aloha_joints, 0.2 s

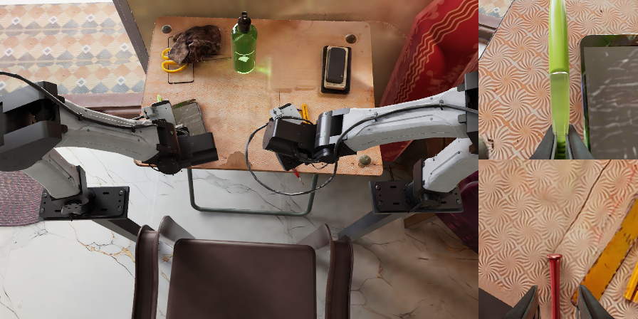R joints 79 93 52 -34 18 49, 114 -95 49, 36 19 -91, 46 -89 0, 28. L joints -77 95 43 -40 -42 -95, 165 195 33, 65 17 -74, 29 -96 4, 7. Camera -219 15 886, 34 1 -94, -2 -100 -2
[-1.344, 1.657, 0.756, -0.691, -0.741, -1.654, 0.07, 1.378, 1.618, 0.914, -0.594, 0.323, 0.854, 0.29]

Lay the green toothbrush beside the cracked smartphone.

[-1.332, 1.660, 0.768, -0.744, -0.781, -1.664, 0.01, 1.379, 1.619, 0.919, -0.605, 0.334, 0.859, 0.28]
